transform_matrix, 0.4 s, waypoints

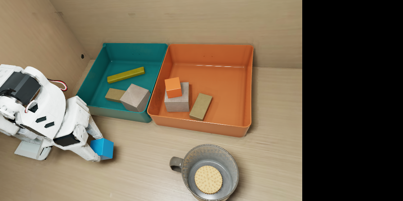R 203 -18 96, 18 -4 -98, -31 95 -10, 30. Camera 403 -91 402, -34 47 -82, 93 26 -24
matrix: -0.935 -0.306 0.181 0.203 -0.318 0.947 -0.043 -0.018 -0.158 -0.098 -0.983 0.096; gripper: 0.030

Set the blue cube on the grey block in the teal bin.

matrix: -0.494 -0.839 0.227 0.212 -0.862 0.507 -0.003 0.032 -0.112 -0.197 -0.974 0.111; gripper: 0.000
